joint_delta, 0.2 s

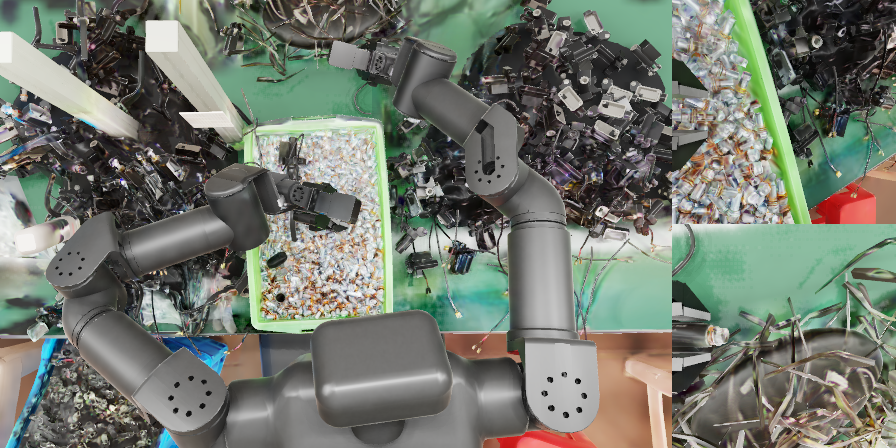R joints -82 -8 125 -46 -66 21 15, 631 -65 61, 42 25 -87, 89 -30 34, 28. L joints -57 48 -84 -124 20 39 -47, 289 12 133, -19 -54 -82, -94 34 -1, 27. Camera 190 36 1321, 7 -1 -100, -8 -100 0

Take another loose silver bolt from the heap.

R498498500498501497499472 L501500500498501503501501
